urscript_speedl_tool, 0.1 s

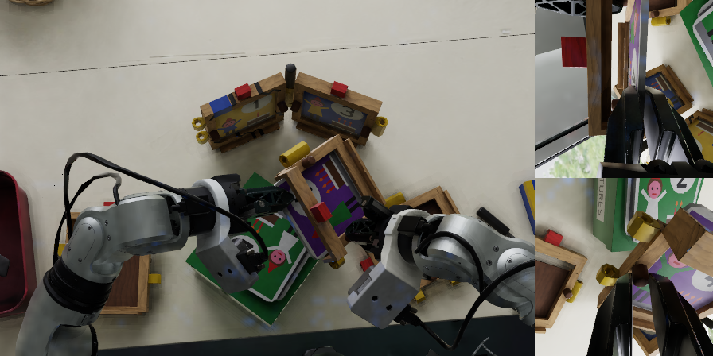R 101 785 161, -47 85 23, -76 -52 38, 11. L 18 759 196, 80 54 25, -56 83 -3, 4. Camera 946, 0 96 28, 100 0 0

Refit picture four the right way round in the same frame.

speedl(in_tool([0.000, 0.000, 0.000, 0.00, 0.00, 0.00]), a=5) # right
rq_move(255) # right
speedl(in_tool([-0.014, 0.000, 0.024, 0.00, 0.00, 0.00]), a=5) # left
rq_move(255) # left
